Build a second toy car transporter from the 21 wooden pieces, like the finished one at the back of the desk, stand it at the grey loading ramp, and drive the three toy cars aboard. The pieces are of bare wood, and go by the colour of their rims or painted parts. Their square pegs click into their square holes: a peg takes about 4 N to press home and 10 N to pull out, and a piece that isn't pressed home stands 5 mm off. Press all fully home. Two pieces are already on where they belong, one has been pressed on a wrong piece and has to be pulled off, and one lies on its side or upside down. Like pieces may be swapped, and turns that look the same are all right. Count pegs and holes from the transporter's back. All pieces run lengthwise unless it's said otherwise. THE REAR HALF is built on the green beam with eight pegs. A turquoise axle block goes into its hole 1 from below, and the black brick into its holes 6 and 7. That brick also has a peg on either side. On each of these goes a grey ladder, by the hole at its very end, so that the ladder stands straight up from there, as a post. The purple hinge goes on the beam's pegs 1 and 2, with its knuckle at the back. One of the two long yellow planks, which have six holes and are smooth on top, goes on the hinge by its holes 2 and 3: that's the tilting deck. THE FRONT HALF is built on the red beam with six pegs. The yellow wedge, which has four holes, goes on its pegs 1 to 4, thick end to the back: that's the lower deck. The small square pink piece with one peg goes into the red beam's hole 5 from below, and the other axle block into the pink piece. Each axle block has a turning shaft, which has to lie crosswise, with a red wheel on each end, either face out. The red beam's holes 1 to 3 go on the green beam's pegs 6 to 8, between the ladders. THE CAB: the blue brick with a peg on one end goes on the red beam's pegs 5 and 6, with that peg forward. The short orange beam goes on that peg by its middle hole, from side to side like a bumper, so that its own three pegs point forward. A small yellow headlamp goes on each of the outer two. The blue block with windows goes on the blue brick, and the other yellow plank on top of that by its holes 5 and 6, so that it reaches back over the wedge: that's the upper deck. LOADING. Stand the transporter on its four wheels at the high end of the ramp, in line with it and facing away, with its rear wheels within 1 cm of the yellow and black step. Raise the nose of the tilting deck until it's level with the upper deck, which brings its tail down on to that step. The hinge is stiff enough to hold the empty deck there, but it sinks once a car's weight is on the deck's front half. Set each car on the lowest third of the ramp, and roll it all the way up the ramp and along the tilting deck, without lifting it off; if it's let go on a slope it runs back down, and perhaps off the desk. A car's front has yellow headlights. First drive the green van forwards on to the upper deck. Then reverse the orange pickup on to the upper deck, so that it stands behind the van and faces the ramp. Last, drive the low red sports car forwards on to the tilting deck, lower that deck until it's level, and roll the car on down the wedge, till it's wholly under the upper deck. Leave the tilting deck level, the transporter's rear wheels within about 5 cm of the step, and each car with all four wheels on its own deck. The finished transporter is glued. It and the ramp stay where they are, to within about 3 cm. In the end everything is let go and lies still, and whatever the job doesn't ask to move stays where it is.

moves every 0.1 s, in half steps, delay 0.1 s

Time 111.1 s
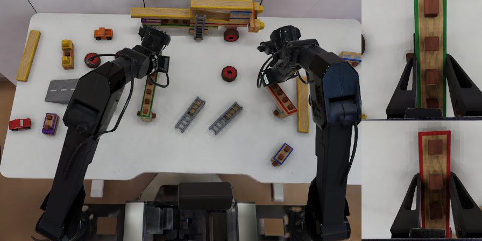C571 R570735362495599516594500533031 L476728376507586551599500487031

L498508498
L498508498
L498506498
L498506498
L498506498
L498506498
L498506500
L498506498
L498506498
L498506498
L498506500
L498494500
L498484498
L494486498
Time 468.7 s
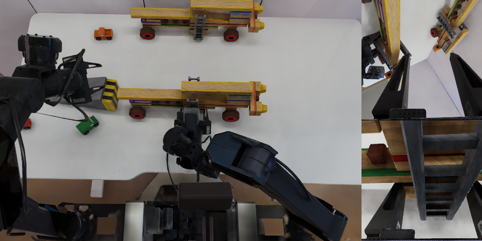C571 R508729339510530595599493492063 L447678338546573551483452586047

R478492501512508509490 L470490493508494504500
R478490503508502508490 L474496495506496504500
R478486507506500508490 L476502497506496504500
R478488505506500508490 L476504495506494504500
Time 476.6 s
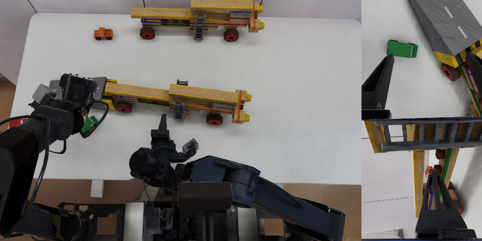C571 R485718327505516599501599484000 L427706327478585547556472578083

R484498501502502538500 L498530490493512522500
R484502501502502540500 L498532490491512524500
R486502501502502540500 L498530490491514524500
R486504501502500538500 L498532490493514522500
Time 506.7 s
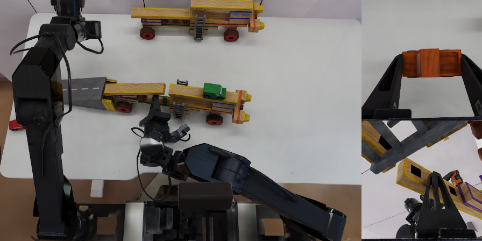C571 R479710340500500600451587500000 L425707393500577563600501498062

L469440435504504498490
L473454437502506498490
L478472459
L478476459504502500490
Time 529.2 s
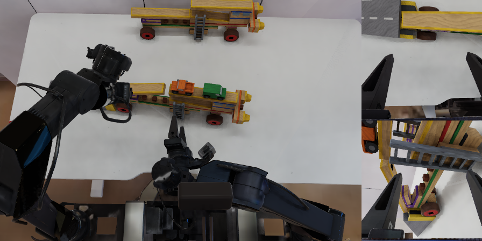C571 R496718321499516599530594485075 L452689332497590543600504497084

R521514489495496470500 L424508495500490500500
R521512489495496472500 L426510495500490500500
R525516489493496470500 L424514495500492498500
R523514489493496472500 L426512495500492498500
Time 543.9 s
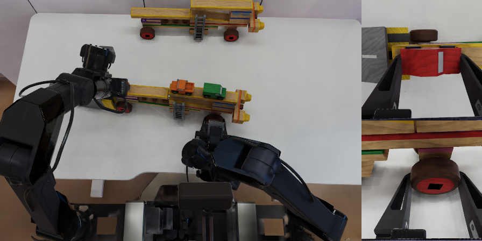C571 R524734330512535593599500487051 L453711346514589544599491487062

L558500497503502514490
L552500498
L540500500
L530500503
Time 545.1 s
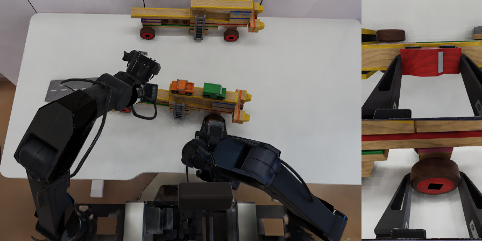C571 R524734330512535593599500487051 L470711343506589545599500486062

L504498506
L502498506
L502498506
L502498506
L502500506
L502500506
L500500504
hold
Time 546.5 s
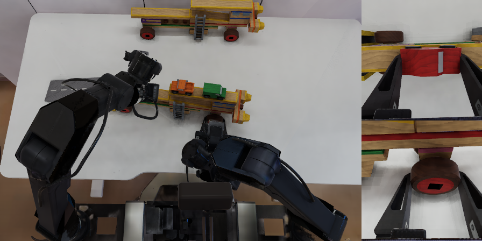C571 R524734330512535593599500487051 L471711344506589545599500486062

L522502497
L522502495
L512500495498500500514
L506498496498500500510
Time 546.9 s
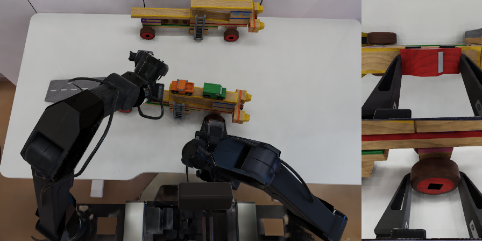C571 R524734330512535593599500487051 L474711344506589546599499487062

L500498496500500500508
L502496500
L500466500
L496440500
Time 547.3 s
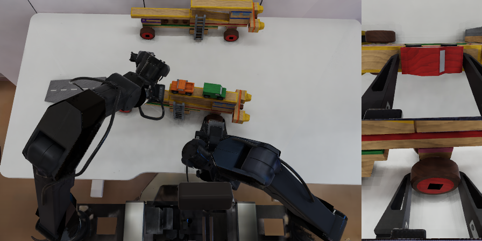C571 R524734330512535593599500487051 L474711343505590544599500488071

L492442504501500482476
L486460505500500466476
L470484503498498462461
L468494501496498462473
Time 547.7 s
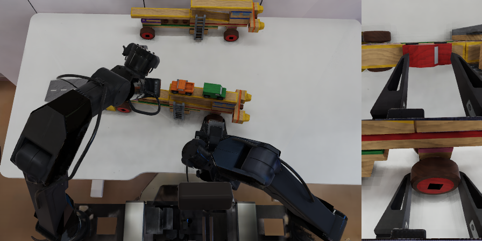C571 R524734330512535593599500487051 L474705343519589542598485487043

L470496501496498462464
L470496503498496462476
L470498503498496462490
L470498501496498462500
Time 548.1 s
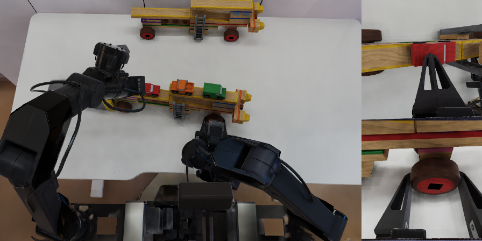C571 R524734330512535593599500487051 L470705343543581539590458487000

L470498501496496462500
L470498503496496462500
L472512501496498464500
L476526503495498468500
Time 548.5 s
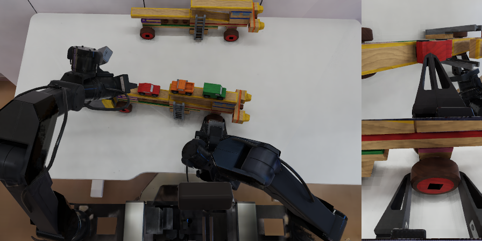C571 R524734330512535593599500487051 L466704344564567536575435489000

L494536498495496484500
L514532495
L532514491
L540502492
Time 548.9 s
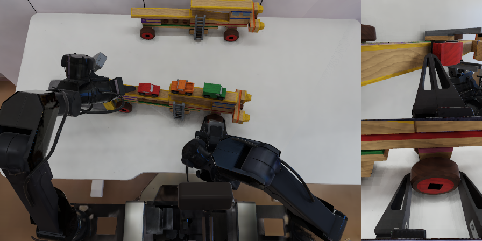C571 R524734330512535593599500487051 L465710344570561536568427493000

L542498492
L542496492
L542496490
L542496492
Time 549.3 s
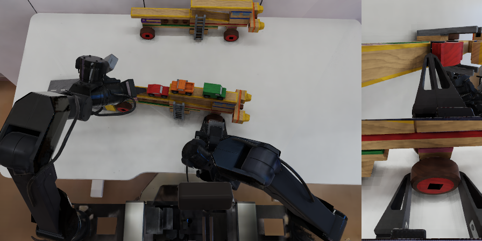C571 R524734330512535593599500487051 L473711343570561536568427493000

L542496492
L542496492
L528496493
L524496495
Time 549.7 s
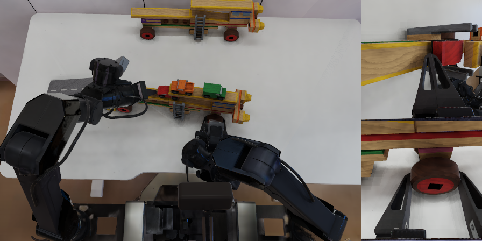C571 R524734330512535593599500487051 L480711341570561536568427493000

L524496497
L526494495
L518494497
L516492501
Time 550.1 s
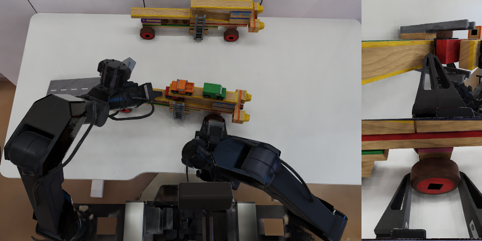C571 R524734330512535593599500487051 L484711340570562536568427493000

L516494501
L518494499
L518494497
L516494499
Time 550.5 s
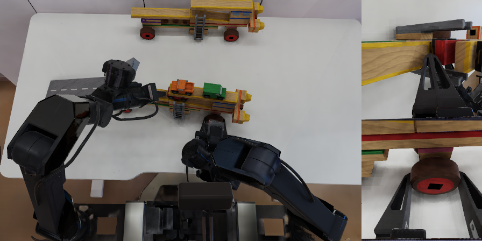C571 R524734330512535593599500487051 L487711340570562536568427493000

L510494498
L504494500
L502494500
L502494500
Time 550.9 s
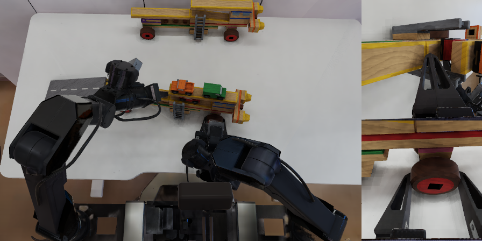C571 R524734330512535593599500487051 L488711340570562536568427493000

L502494500
L502494500
L500496500
L500496500
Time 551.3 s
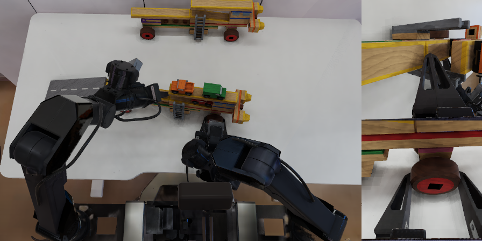C571 R524734330512535593599500487051 L488711340570562536568427493000

L500496500
hold
hold
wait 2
R500500500500500500517 L480486501
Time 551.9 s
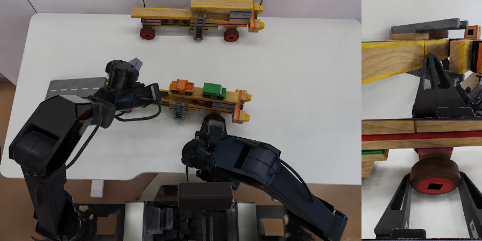C571 R524734330512535593599500487051 L488711340570561536568427492000

R500500500500500500517 L462472502
R497492478500500498515 L461454484502500500514
R494482458 L470448463502500500509
R488478453 L482456457502502498505
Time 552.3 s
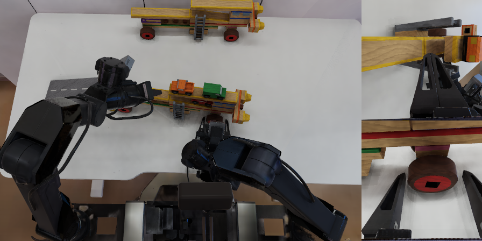C571 R525734328514536592599500486067 L483705338570562536568427492006

R486454445 L482454445500500498518
R491432436 L483448431498500500520
R484428445502498502493 L485444429500500500532
R484446465502496502493 L490452446502502500522
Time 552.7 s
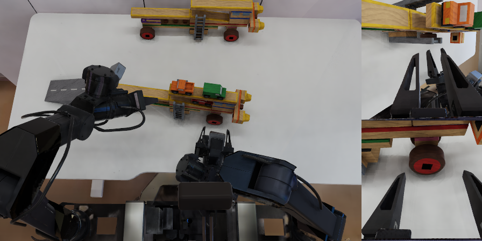C571 R524725318514536592599499485066 L480695327571561536568427492031

R493468480 L492468456500502500512
R497478484 L493478468
R495482488 L493482472500500500512
R494486490 L495486476500500500512
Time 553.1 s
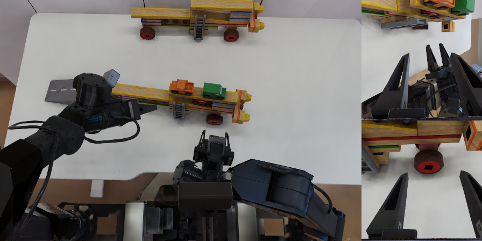C571 R523719314513536592599499486061 L478689320571561536567427491050

R498490492 L497488480500500500507
R498492492 L497490484
R496492494 L497492484
R496492494 L497494486
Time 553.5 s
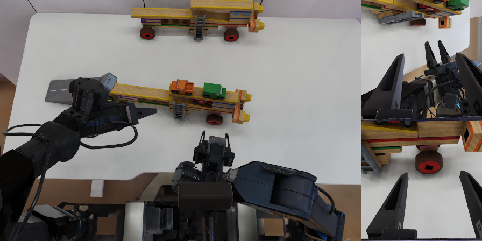C571 R523718313513536592599499486061 L478686316571560536567427490060

R496492494 L497494486
R498492494 L497494486
R496494494 L498496490
R498496494 L500500496
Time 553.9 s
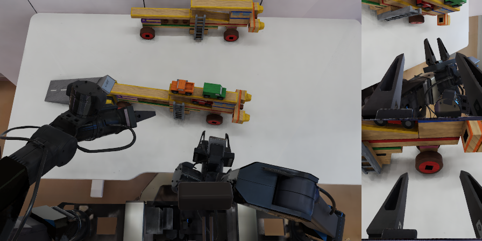C571 R523717313513536592599499486061 L477684314571560536567427490060

R498496496
R498496496
R498496496
hold
hold
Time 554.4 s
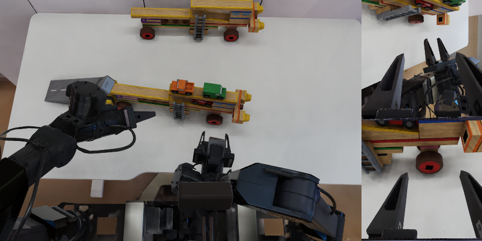C571 R522717312513536592599499487061 L477684314571560536567427490060

hold
hold
hold
hold
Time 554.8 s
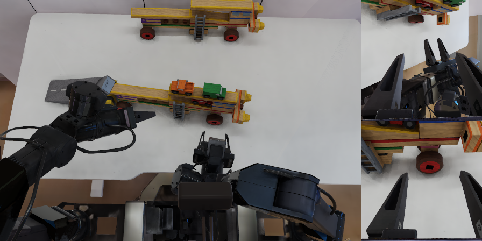C571 R522717312513536593599499487061 L477684314571560536567427490060

hold
hold
hold
hold
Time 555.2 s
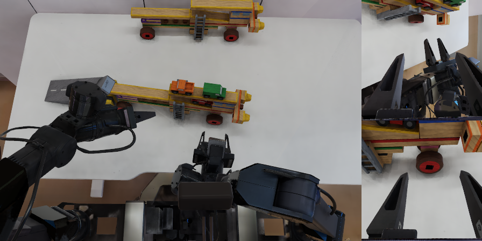C571 R522717312513536593599499487061 L477684314571560536567427490060

hold
hold
hold
hold
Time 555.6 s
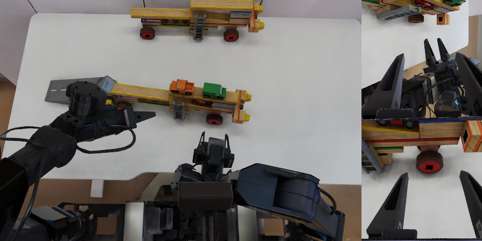C571 R522717312513536593599499487061 L477684314571560536567427490060

done
